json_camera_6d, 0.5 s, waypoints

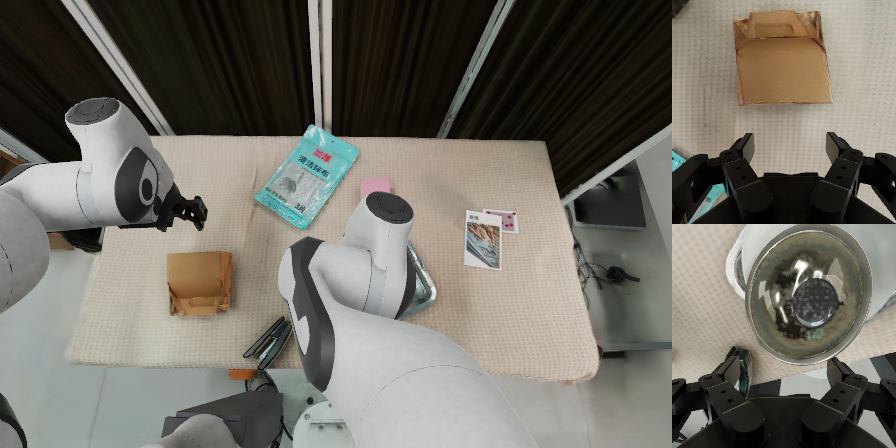R 1 166 755, -23 58 78, 90 43 -6, 85. L -335 3 783, 0 49 87, -100 4 -2, 70. Camera 877, 1 -37 -93
{"right": {"position": [0.001, 0.166, 0.755], "rotation": [0.365, -0.692, 0.623, 0.903, 0.426, -0.056], "gripper": 0.085}, "left": {"position": [-0.335, 0.003, 0.783], "rotation": [0.045, 0.871, -0.490, -0.999, 0.039, -0.022], "gripper": 0.070}}

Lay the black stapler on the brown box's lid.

{"right": {"position": [-0.110, 0.214, 0.765], "rotation": [0.609, -0.466, 0.642, 0.737, 0.632, -0.241], "gripper": 0.085}, "left": {"position": [-0.334, 0.005, 0.782], "rotation": [0.041, 0.868, -0.495, -0.999, 0.037, -0.018], "gripper": 0.070}}
